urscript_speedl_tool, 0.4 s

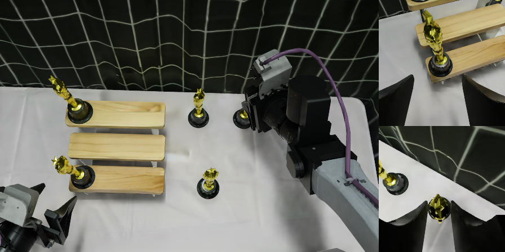R 130 710 310, -41 52 75, 88 1 47, 30. L -243 669 108, 34 32 89, 93 1 -36, 63. Camera 815, 0 94 34, 100 0 0

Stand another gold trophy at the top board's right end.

speedl(in_tool([0.022, -0.005, -0.012, 0.00, 0.01, 0.00]), a=5) # right
rq_move(255) # right
speedl(in_tool([0.000, 0.000, 0.000, 0.00, 0.00, 0.00]), a=5) # left
rq_move(66) # left
